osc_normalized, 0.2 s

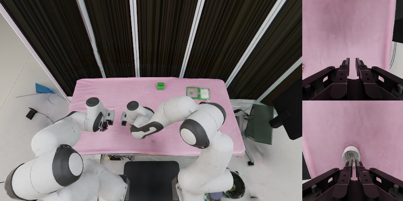R 366 110 82, 0 0 -100, 99 -15 0, 7. L 359 317 138, 0 0 -100, -100 4 0, 14. Camera -104 24 1199, 54 -2 -84, -1 -100 2

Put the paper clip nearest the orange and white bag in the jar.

[-0.014, 0.025, -0.008, 0.000, -0.001, -0.024, 1.00, -0.001, 0.016, -0.001, 0.000, 0.000, 0.000, 0.67]
